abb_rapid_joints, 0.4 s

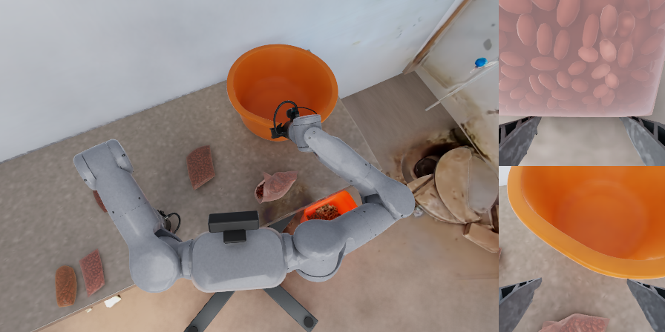R joints -36 -27 45 -122 145 48 -81, 445 -192 297, 52 10 -85, 15 -99 -2, 82. L joints -22 -64 110 -129 98 14 -20, 160 300 17, 5 -9 -99, 88 47 0, 79. Camera -36 -33 1209, 35 -1 -94, -7 -100 -1
T_ROB_R: MoveAbsJ [-35.8,-27.0,45.2,-122.3,145.4,48.3,-80.5], vmax, fine, tool0;
T_ROB_R: g_MoveTo 82.2;
T_ROB_L: MoveAbsJ [-21.7,-64.4,110.0,-128.6,98.0,13.8,-19.6], vmax, fine, tool0;
T_ROB_L: g_MoveTo 78.7;

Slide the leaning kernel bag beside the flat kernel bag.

T_ROB_L: MoveAbsJ [-21.6,-64.0,111.3,-128.3,98.9,14.4,-19.8], vmax, fine, tool0;
T_ROB_L: g_MoveTo 79.4;
